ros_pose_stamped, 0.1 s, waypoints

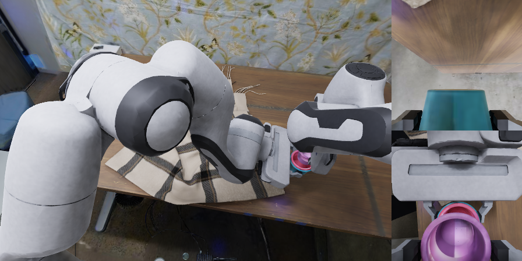R 425 -260 216, 2 -2 -100, 100 -8 2, 64. L 430 -250 129, -8 -96 -26, 100 -8 0, 65. Camera -6 -2 807, 60 10 -80, 17 -99 0
right_pose: {position: {x: 0.4247, y: -0.2599, z: 0.2160}, orientation: {x: 0.736, y: 0.677, z: 0.002, w: 0.013}}
right_gripper: {position: 0.0644}
left_pose: {position: {x: 0.4301, y: -0.2497, z: 0.1287}, orientation: {x: 0.583, y: 0.539, z: -0.447, w: 0.413}}
left_gripper: {position: 0.0650}

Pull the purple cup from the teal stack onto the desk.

right_pose: {position: {x: 0.4267, y: -0.2607, z: 0.2148}, orientation: {x: 0.736, y: 0.677, z: 0.001, w: 0.014}}
right_gripper: {position: 0.0603}
left_pose: {position: {x: 0.4313, y: -0.2503, z: 0.1285}, orientation: {x: 0.580, y: 0.542, z: -0.444, w: 0.415}}
left_gripper: {position: 0.0597}
